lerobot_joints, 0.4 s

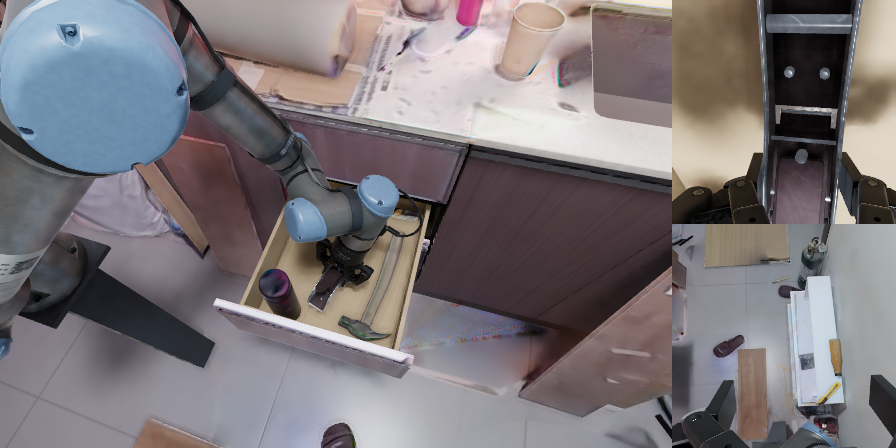R joints -50 -66 -48 -135 72 36, 264 -330 1011, 47 -1 -88, -1 -100 0, 88. L joints -50 -143 -103 -42 91 -37, 473 496 76, -24 -19 -95, 95 -26 -19, 50. Camera 610 197 898, -19 46 -87, 95 30 -5
{"right_j1.pos": -50.1, "right_j2.pos": -65.7, "right_j3.pos": -47.6, "right_j4.pos": -134.8, "right_j5.pos": 72.4, "right_j6.pos": 35.9, "right_grip.pos": 100, "left_j1.pos": -49.8, "left_j2.pos": -142.7, "left_j3.pos": -103.5, "left_j4.pos": -41.9, "left_j5.pos": 90.8, "left_j6.pos": -36.9, "left_grip.pos": 57}

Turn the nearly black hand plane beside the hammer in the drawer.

{"right_j1.pos": -50.1, "right_j2.pos": -65.7, "right_j3.pos": -47.6, "right_j4.pos": -134.8, "right_j5.pos": 72.4, "right_j6.pos": 35.9, "right_grip.pos": 100, "left_j1.pos": -49.9, "left_j2.pos": -142.6, "left_j3.pos": -105.6, "left_j4.pos": -39.9, "left_j5.pos": 87.2, "left_j6.pos": -46.1, "left_grip.pos": 12}
